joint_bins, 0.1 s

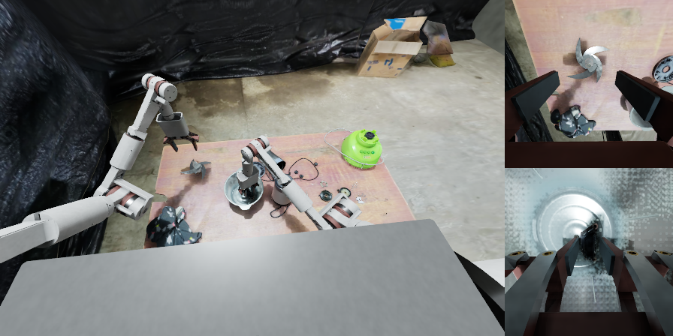R joints 127 -103 -122 -70 11 108 11, 442 -20 28, -1 0 -100, 43 -90 0, 31. L joints -126 -91 125 -91 -22 121 -41, 606 241 191, 0 1 -100, -1 -100 -1, 77. Torso joints 558. Base. Head -6 59. Camera 116 -7 804, 51 -5 -86, -10 -100 0

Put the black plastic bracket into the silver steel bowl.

128 128 128 128 128 128 128 125 128 128 128 128 128 128 128 254 128 128 128 128 128 128
